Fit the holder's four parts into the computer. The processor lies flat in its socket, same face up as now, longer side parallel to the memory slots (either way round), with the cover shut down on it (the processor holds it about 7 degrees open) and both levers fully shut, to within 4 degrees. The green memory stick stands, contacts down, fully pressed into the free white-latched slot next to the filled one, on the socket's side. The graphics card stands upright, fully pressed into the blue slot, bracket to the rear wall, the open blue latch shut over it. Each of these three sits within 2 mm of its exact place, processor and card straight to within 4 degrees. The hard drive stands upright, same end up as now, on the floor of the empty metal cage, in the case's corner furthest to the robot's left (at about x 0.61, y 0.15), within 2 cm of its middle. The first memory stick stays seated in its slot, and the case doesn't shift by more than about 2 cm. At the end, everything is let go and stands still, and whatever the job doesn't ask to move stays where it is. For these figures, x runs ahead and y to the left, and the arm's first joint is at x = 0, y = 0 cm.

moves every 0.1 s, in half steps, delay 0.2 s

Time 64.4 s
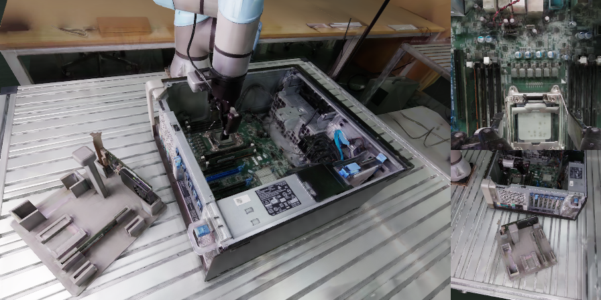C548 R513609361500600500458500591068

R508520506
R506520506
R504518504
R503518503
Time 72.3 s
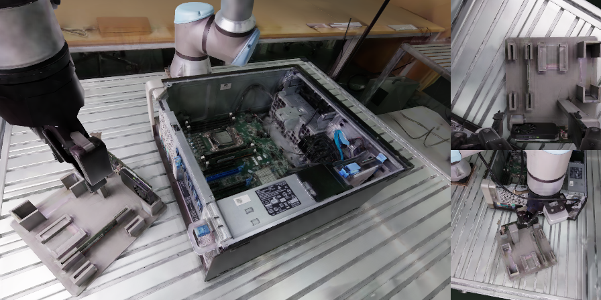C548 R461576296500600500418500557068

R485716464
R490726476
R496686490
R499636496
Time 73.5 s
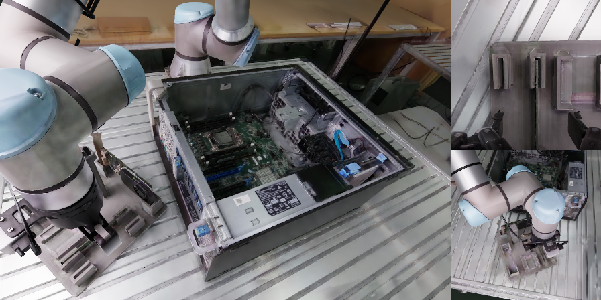C548 R458619290500600500418500558068

hold
hold
hold
R499498499500500500460
R499498499500500500460
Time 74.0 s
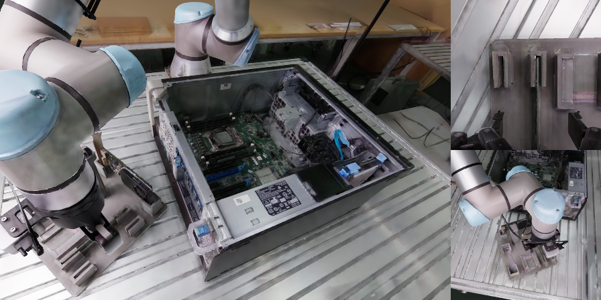C548 R458619290500600500418500558068

R499498499500500500460
hold
R499498499500500500460
R499498499500500500460
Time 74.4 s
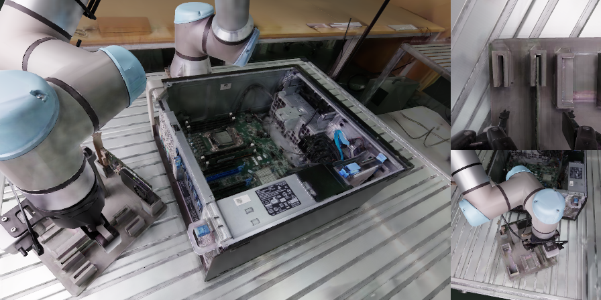C548 R458619290500600500418500558042

R499500499500500500472
R500500500500500500473
R500500500500500500480
R500500500500500500493
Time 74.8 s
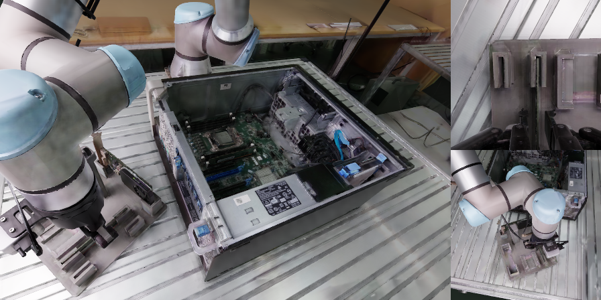C548 R458619290500600500418500558005

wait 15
R500480500
R501428501
R504356507
R507286518
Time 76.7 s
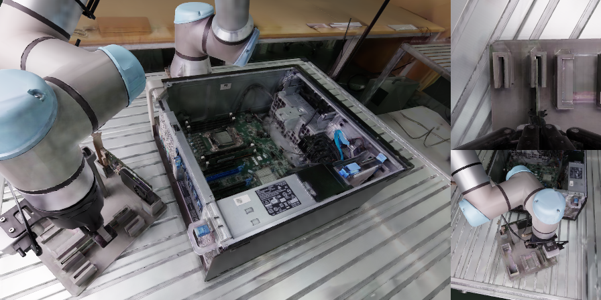C548 R458618290500600500418500558002

R515240536
R514286534
R519294543
R516338540
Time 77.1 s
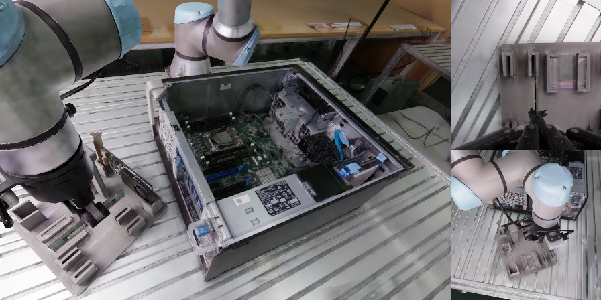C548 R460590293500600500418500558002

R512384530
R508426520
R506458511
R503478506
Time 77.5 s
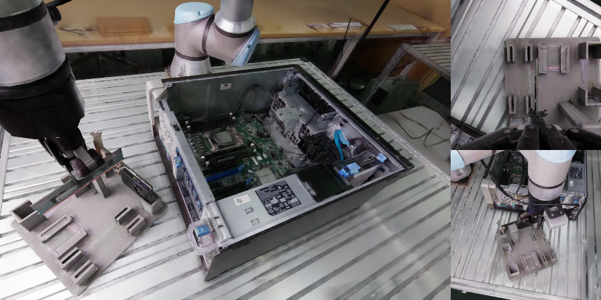C548 R461576296500600500418500558002

R501488501
R501494501
hold
hold
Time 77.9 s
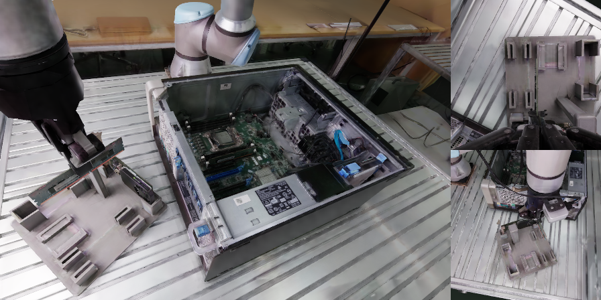C548 R461573297500600500418500558002

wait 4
R510500504500502500498
R539496520500508500498
R583488545500516500498
R629482575501526499498
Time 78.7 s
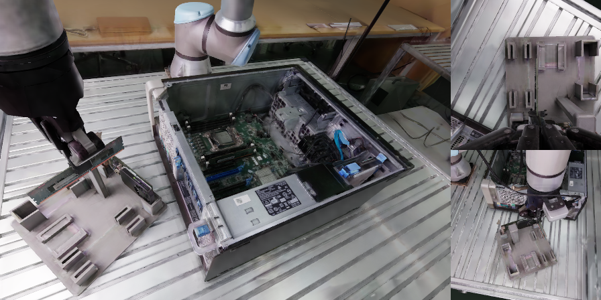C548 R462573297500600500418500558002

R672478608500536497498
R703480643501544496498
R664484620501536496498
R672490642501540496498
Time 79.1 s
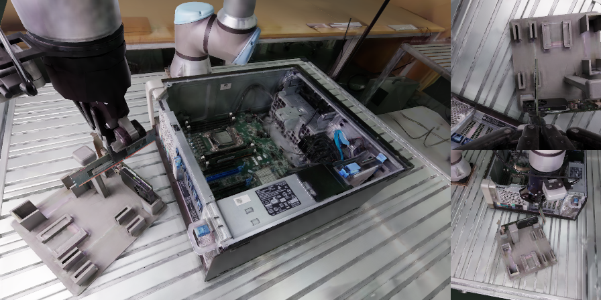C548 R478570307501600500426501567002

R672498659503542497498
R677506682504546496498
R638506648503536497498
R627512653503536497498
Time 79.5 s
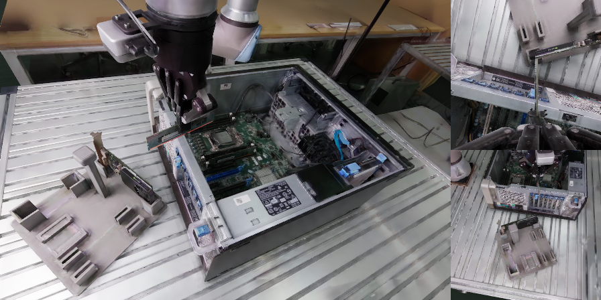C548 R500569324502600500438501579002

R610516647504534499498
R596520638504532499498
R575518614504526499498
R548514578503518497498
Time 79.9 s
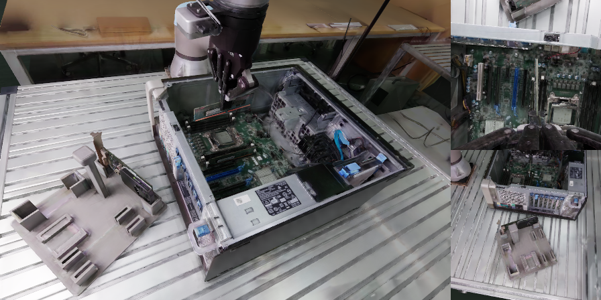C548 R515570342503600501451501587002

R529510547501510499498
R515506524
R507504513
R503502506
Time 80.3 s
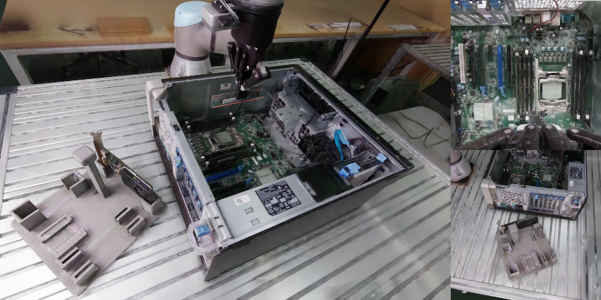C548 R520572351504600502457500590002

hold
hold
hold
hold
